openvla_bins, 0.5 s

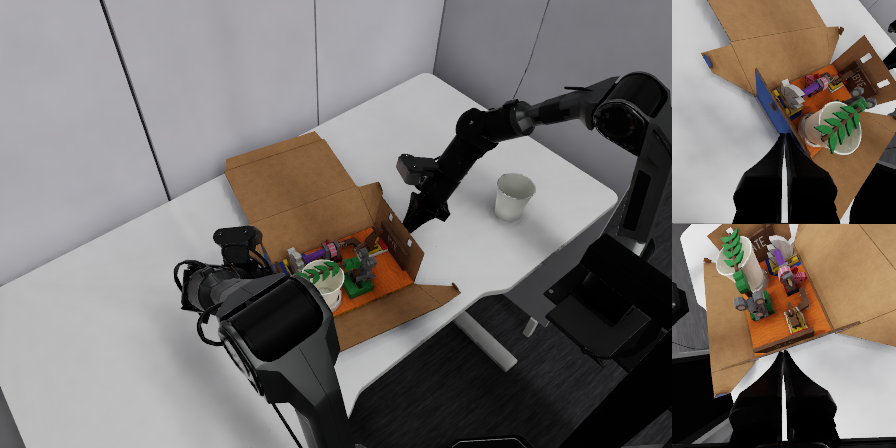R 140 3 1041, -52 77 37, -16 -51 84, 0. L -112 104 955, 31 8 95, 95 -9 -30, 0. Camera 879, 0 -64 -76

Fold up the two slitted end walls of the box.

128 128 128 128 128 128 0 128 128 128 128 128 128 0
